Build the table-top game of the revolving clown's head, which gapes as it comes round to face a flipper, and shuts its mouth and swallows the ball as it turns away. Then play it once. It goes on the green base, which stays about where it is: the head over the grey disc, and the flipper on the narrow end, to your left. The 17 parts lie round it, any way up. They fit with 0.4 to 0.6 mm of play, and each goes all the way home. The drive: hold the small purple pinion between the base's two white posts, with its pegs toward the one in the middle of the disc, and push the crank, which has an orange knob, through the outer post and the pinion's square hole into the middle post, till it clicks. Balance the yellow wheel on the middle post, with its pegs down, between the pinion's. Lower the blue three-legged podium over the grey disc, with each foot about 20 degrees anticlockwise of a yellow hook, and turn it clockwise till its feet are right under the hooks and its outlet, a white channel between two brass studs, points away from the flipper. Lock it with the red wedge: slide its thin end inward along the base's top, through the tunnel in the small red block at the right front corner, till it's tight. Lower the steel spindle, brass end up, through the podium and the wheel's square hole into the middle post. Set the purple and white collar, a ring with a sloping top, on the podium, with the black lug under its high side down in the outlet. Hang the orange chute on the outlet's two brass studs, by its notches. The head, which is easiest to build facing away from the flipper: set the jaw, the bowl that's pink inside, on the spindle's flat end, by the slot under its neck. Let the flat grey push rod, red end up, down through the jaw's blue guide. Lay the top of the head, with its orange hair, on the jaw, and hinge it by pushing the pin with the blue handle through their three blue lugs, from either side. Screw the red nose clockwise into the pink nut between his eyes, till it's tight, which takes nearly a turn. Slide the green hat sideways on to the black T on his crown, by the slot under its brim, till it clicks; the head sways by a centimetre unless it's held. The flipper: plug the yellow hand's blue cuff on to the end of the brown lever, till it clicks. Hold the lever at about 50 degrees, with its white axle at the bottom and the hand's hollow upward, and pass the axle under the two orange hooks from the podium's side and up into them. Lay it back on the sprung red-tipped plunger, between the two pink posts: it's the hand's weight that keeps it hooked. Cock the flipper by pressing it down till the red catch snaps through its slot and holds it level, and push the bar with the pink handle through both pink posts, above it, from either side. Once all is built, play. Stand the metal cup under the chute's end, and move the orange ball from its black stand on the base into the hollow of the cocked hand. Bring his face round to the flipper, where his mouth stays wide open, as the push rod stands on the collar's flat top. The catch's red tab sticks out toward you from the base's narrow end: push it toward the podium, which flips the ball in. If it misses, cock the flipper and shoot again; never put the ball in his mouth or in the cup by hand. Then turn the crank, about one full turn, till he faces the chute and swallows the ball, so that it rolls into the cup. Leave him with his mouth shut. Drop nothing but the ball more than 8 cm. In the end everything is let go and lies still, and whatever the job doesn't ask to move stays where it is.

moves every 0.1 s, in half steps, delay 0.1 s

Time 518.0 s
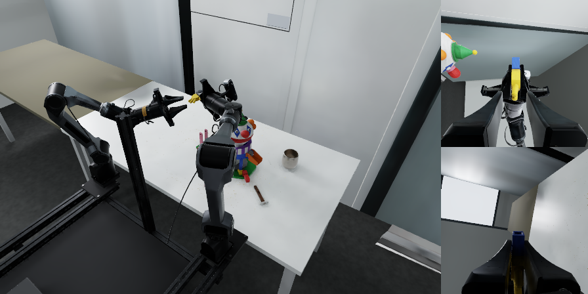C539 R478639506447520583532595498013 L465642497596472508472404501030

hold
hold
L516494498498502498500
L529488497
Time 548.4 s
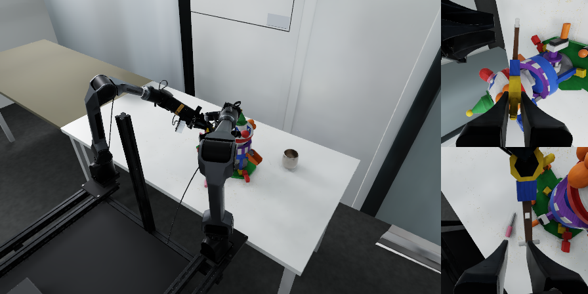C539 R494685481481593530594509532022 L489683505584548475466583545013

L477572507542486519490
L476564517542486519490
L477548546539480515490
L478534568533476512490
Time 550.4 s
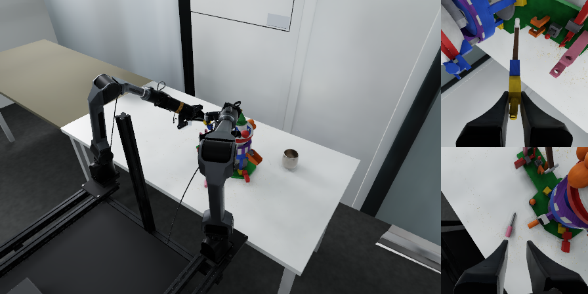C539 R494685481481593530594509532022 L484693541581555519443567547013

L502522500
L500524500502502500490
L498522498
L496520496
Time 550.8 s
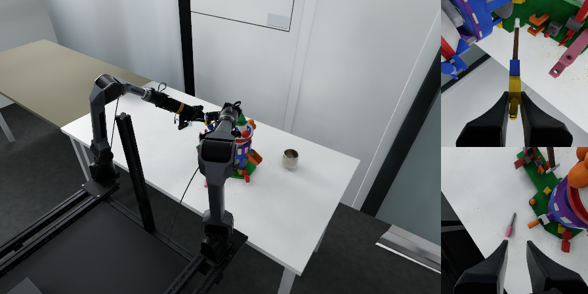C539 R494685481481593530594509532022 L484694542582554520444568547013

L497520494
L497520492
L497518492500504504490
L495518491498504504490
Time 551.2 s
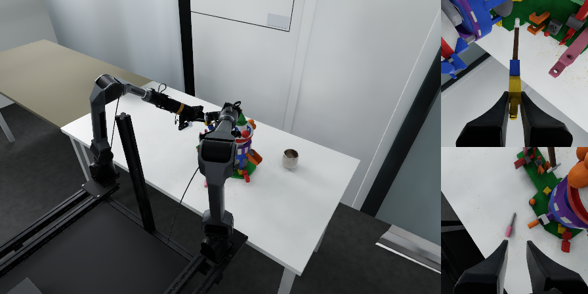C539 R494685481481593530594509532022 L484694542582554520444568547013

L497514494
L499508494
L498504496
hold
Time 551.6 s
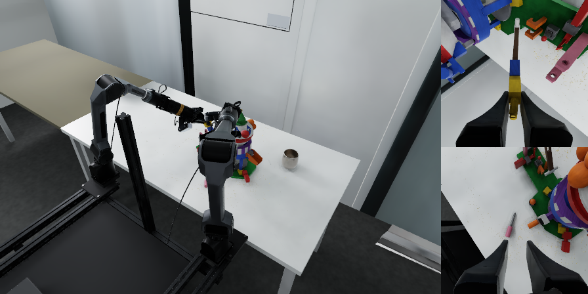C539 R494685481481593530594509532022 L484696541581555519444568547013

hold
hold
hold
hold
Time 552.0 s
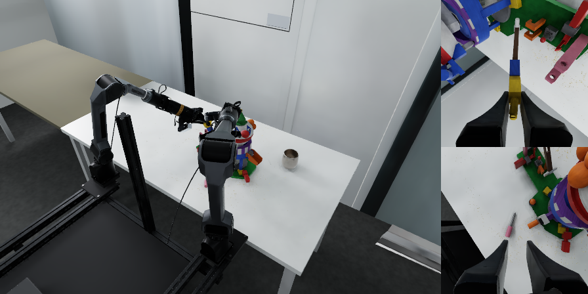C539 R494685481481593530594509532022 L484696541581555518443567548013

L502512500
L502520498502502500490
L502520498
L502518500
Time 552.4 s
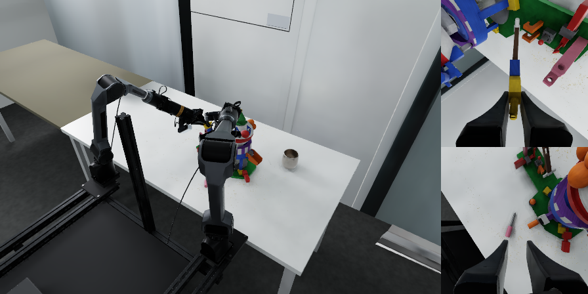C539 R494685481481593530594509532022 L484699541581556518443567549013

L502516500
L502516500
L502512500
L500510504
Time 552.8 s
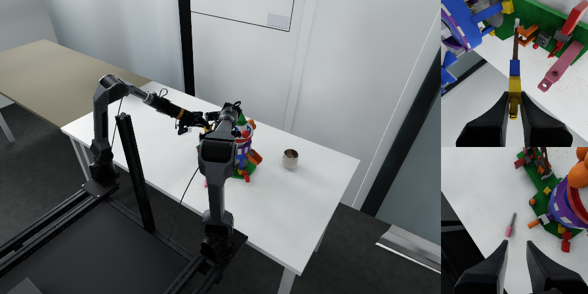C539 R494685481481593530594509532022 L484702541581556518443567549013

L497510508
L495510507
L497508506
L500504504
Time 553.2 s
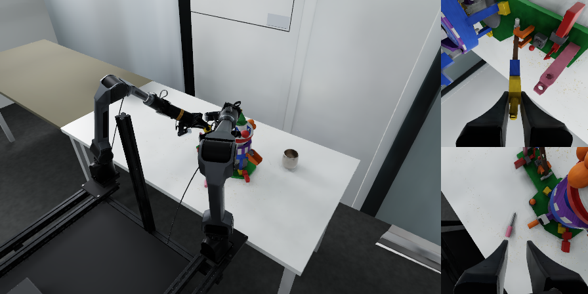C539 R494685481481593530594509532022 L483703541581556518443567549013

hold
hold
hold
L495498505
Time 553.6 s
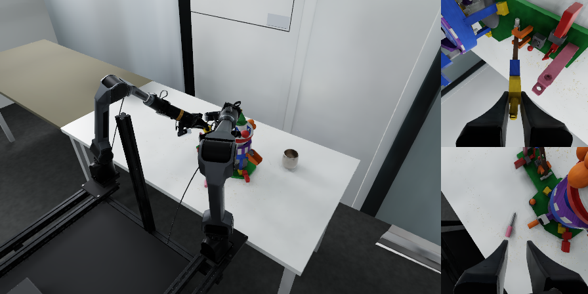C539 R494685481481593530594509532022 L483704542581556518444567549013

L489498511
L484500514
L484498514
L487500509
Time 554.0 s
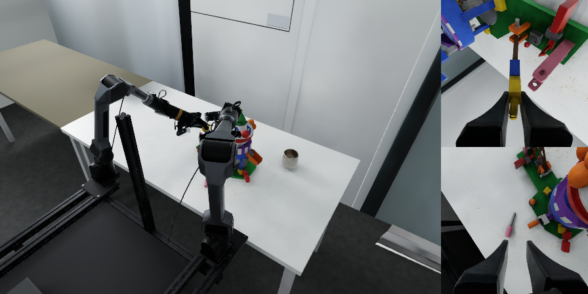C539 R494685481481593530594509532022 L481704544581555519443567548013

L492494503
L496488500
L496484500498500496490
L494480503497500494490
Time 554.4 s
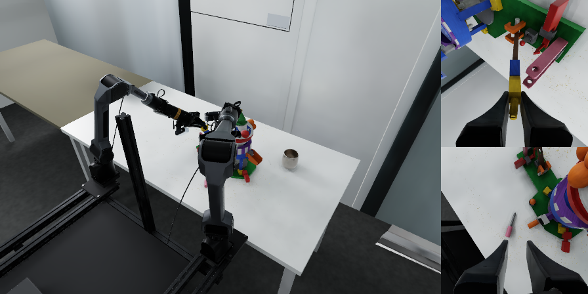C539 R494685481481593530594509532022 L480704545581556518443567548013

L496482504499500494490
L498486502
L500490498
L500490498
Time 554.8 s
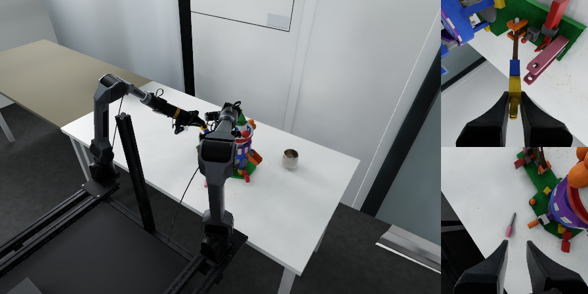C539 R494685481481593530594509532022 L479703545582554517445569546013

L500490498
L500492500
L500494500
hold
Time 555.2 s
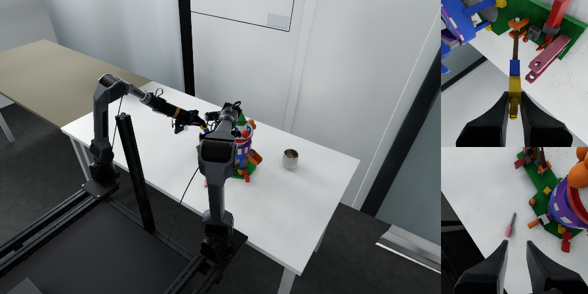C539 R494685481481593530594509532022 L479702545583554518445569547013

hold
hold
hold
hold
L498504502496500496490
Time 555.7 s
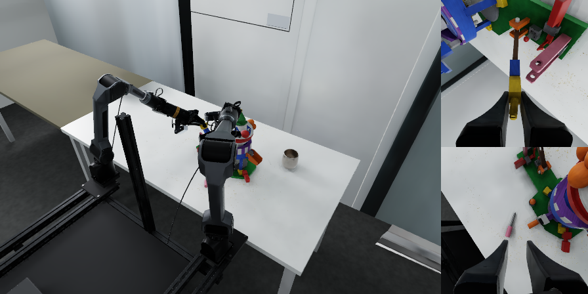C539 R494685481481593530594509532022 L479701545583554518445569547013

L495508505493500493490
L493512507493500489490
L493514509491500489490
L493514509491500487490
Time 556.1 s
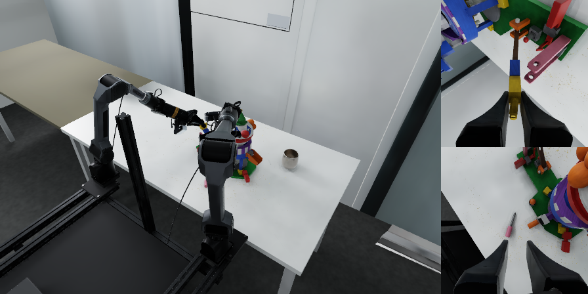C539 R494685481481593530594509532022 L478702546585550515449573545013

L493516509489498489490
L495516509489498487490
L495516509489498487490
L495516509489498487490
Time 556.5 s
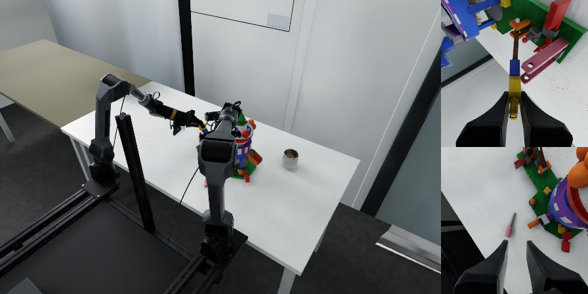C539 R494685481481593530594509532022 L477704547588546513453578541013

L495516507489500489490
L495518507489500489490
L495518507489500487490
L497514506493498491490
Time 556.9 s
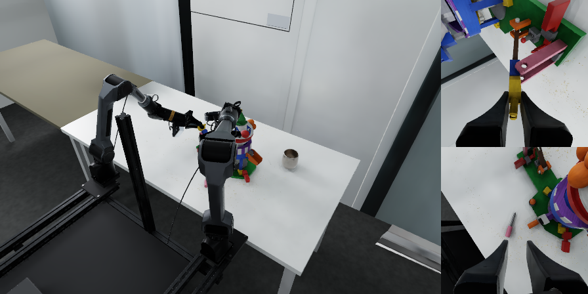C539 R494685481481593530594509532022 L476706548591541510458583536013

L497514506493498491490
L495516505491498491490
L497514506493498491490
L495514505493500491490
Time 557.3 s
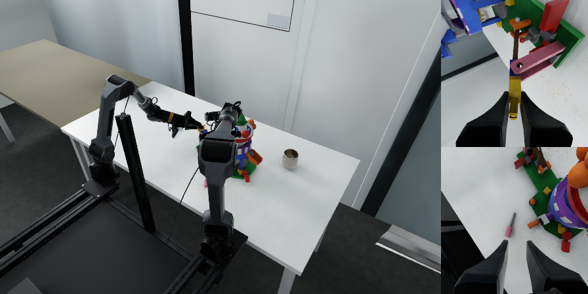C539 R494685481481593530594509532022 L475708549592537509462586533013

L495516505491500489490
L498514504493500491490
L500510502496498496490
L500506502
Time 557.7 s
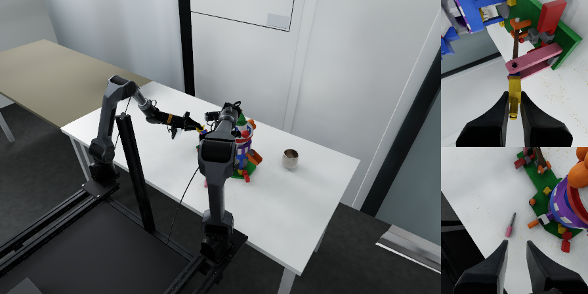C539 R494685481481593530594509532022 L474709549594534508465589531013

L500506502
L500506502
L502506502
L502506502
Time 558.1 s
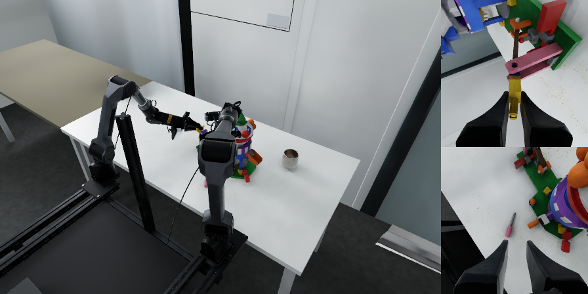C539 R494685481481593530594509532022 L474709549594533508466589530013

L500504504
L500504502
hold
hold
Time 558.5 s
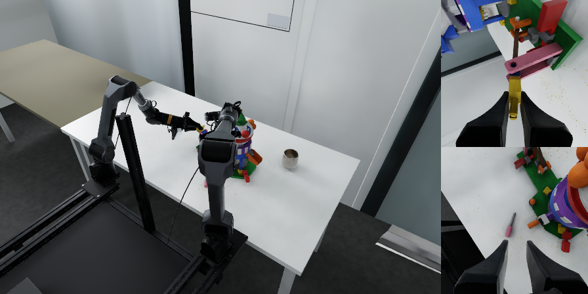C539 R494685481481593530594509532022 L474710550594533509466589530013

hold
L500502502500500500514
L500502502500500500512
L500502500500500500507
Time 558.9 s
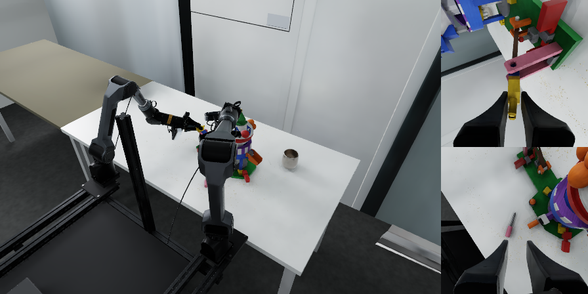C539 R494685481481593530594509532022 L474710550594533509466589529024

hold
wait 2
L486488498
L474476497
L466466494
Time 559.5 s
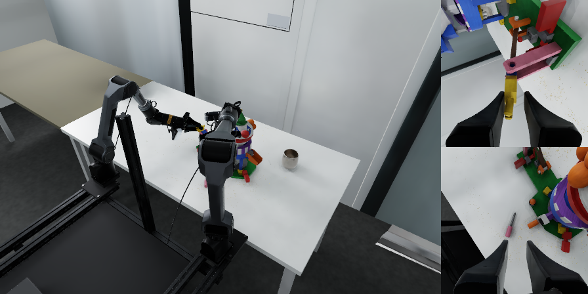C539 R494685481481593530594509532022 L473709550594533510465589529024

L463460492
L477470491
L489482491
L497488492
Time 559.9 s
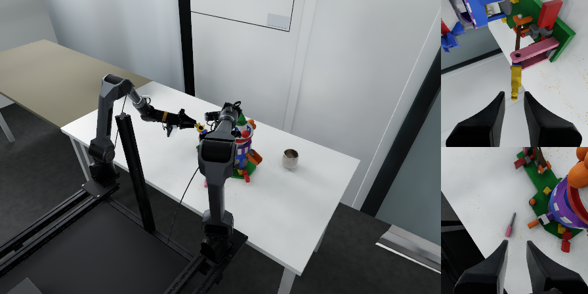C539 R494685481481593530594509532022 L469705550594533510465589529024

L499490490
L499490490
L499490490
L501492492
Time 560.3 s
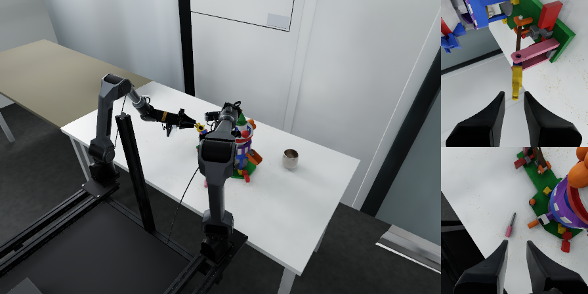C539 R494685481481593530594509532022 L468705550594533510465589529024

L500496496
hold
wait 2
L488484513502496502500
L477468525504490504500
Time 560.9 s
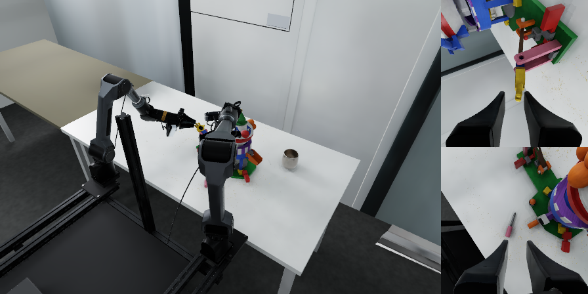C539 R494685481481593530594509532022 L468704549594533509466589530024

L480468554509480509500
L487480577513470514500
L494490570511474511500
L498488582511468511500
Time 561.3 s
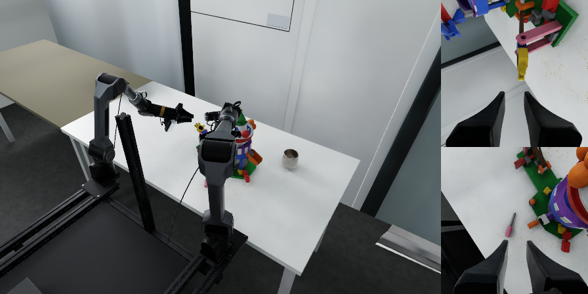C539 R494685481481593530594509532022 L465700557591537521458586530024

L500482591511462509500
L501482577509468509500
L499480580507464509500
L498480586507460511500
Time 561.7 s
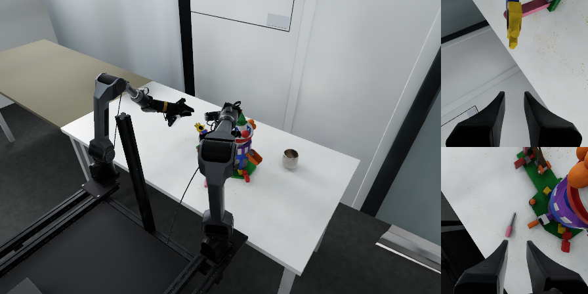C539 R494685481481593530594509532022 L465698569584541537449582525024

L498482566505470509500
L496482566503466508476
L494484568501462510476
L494484570497456512491
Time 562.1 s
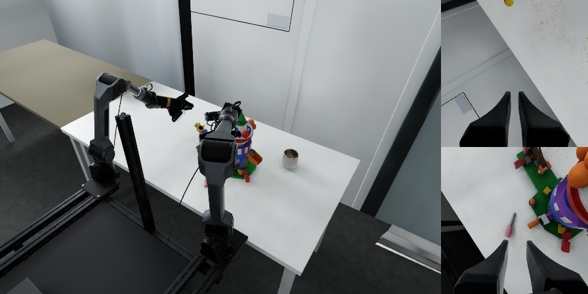C539 R494685481481593530594509532022 L464696580573544553441579516000

L490488565490454513500
L492496547482456514500
L494506532476458513500
L499516510468462512500
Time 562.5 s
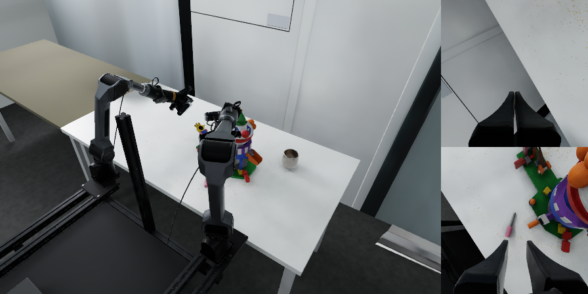C539 R494685481481593530594509532022 L463693588555552565434575496000

L503522494464464512500
L509526473458470511500
L515526457454476511500
L523528438452484511500
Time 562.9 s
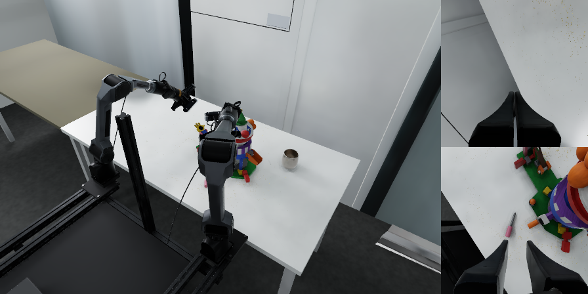C539 R494685481481593530594509532022 L463696586540568562433568469000

L529528425450488510500
L532524415451496508500
L535522409453500509500
L526516429463502506500
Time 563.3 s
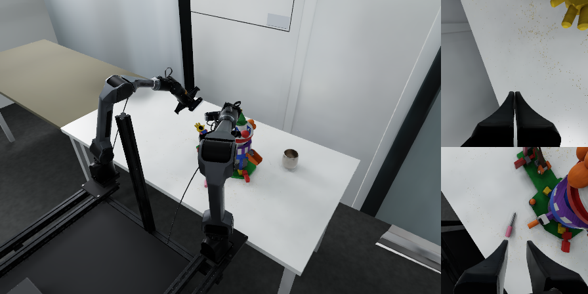C539 R494685481481593530594509532022 L468699573534583545433555450000

L529514427465504506500
L529512421465506504500
L529510423467508504500
L527508423467510504500
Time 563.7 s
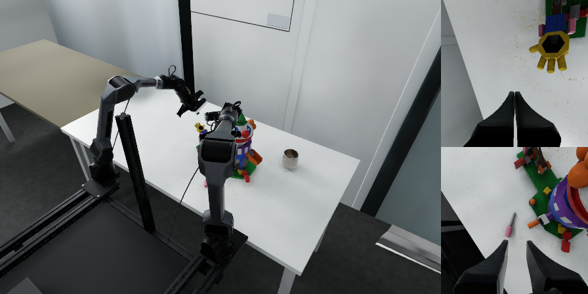C539 R494685481481593530594509532022 L472700562533590529432544442000

L524506428471512503500
L522506434473512503500
L521506444477510503500
L517504456482508502500
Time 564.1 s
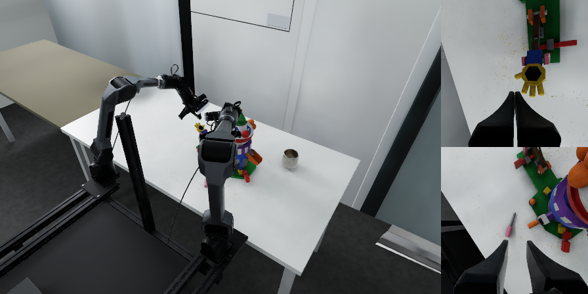C539 R494685481481593530594509532022 L475700552533593516429536439000

L514508463486508502500
L512512469488508503500
L511514471490508501500
L509516473490508501500
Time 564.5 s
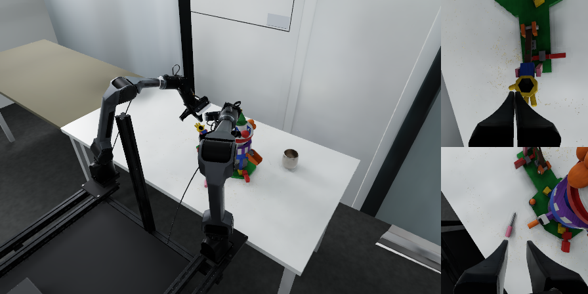C539 R494685481481593530594509532022 L476701548533594511429532438000

L509516473490508501500
L507520473490506503500
L507520475490506503500
L505518478492506503500
